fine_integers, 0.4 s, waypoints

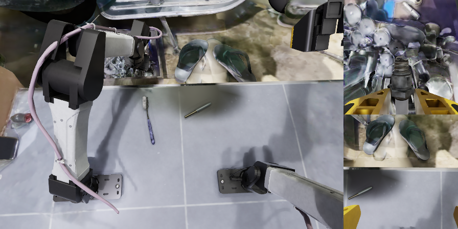R 270 -293 479, 48 0 -88, 2 -100 1, 94. L 497 127 77, 36 10 -93, -17 -97 -18, 22. Camera 55 5 719, 30 -3 -95, -4 -100 2
27002,-29329,47851,30407,279,7824,9400,49693,12731,7721,-29329,3027,-5384,2225

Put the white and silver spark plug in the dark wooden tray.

27007,-29331,47865,30404,278,7834,9400,49928,12762,8108,-29305,3008,-5492,0
